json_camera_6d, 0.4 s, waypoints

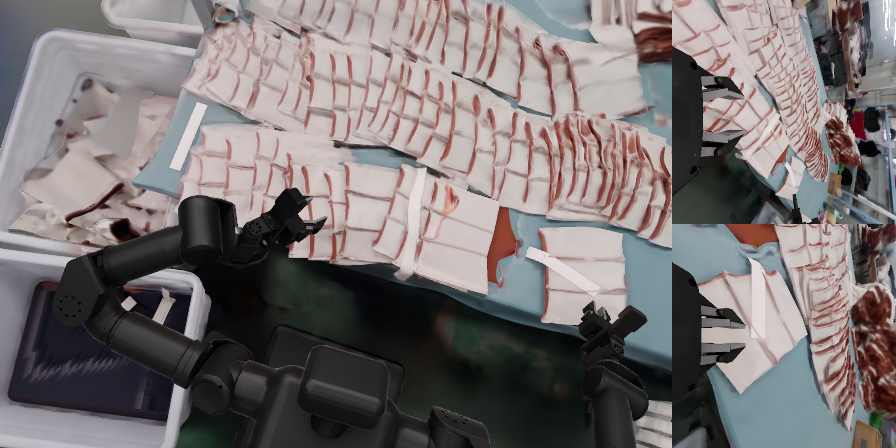R 714 235 1351, 35 -43 83, 83 56 -6, 24. L -50 -29 1129, 62 -29 73, 59 79 -18, 49. Camera 1454, 0 -22 -98
{"right": {"position": [0.714, 0.235, 1.351], "rotation": [0.437, -0.708, -0.554, 0.827, 0.558, -0.061], "gripper": 0.024}, "left": {"position": [-0.050, -0.029, 1.129], "rotation": [0.520, -0.542, -0.660, 0.590, 0.787, -0.182], "gripper": 0.049}}

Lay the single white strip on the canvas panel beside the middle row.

{"right": {"position": [0.743, 0.197, 1.385], "rotation": [0.445, -0.710, -0.546, 0.816, 0.572, -0.078], "gripper": 0.023}, "left": {"position": [-0.050, -0.029, 1.129], "rotation": [0.520, -0.542, -0.660, 0.589, 0.787, -0.183], "gripper": 0.050}}
